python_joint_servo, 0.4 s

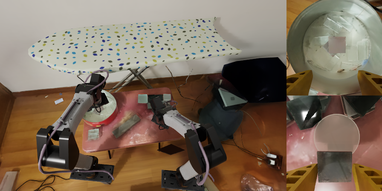R joints 28 92 51 -35 15 49, 298 -116 44, 34 -10 -93, -37 -93 -4, 48. L joints -3 83 67 -55 -14 -35, 319 257 148, 32 24 -92, 58 -82 -1, 63. Camera -98 -18 868, 57 3 -82, 8 -100 2
right.servo_j([0.490, 1.597, 0.898, -0.603, 0.256, 0.850])
right.gripper.move(0.048)
left.servo_j([-0.045, 1.454, 1.171, -0.963, -0.249, -0.612])
left.gripper.move(0.063)

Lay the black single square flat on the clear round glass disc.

right.servo_j([0.480, 1.578, 0.947, -0.598, 0.269, 0.838])
right.gripper.move(0.045)
left.gripper.move(0.062)
